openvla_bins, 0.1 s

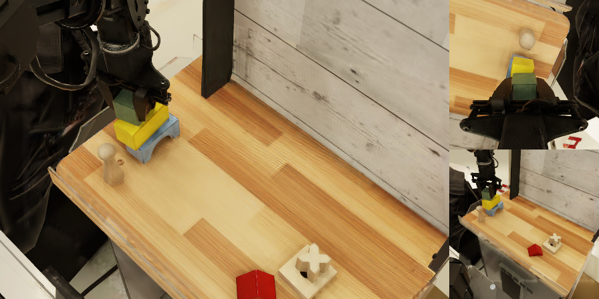R -101 -51 653, 0 56 83, -90 -37 25, 29. Camera 591, 0 -56 -83

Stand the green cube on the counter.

132 128 119 126 127 127 0
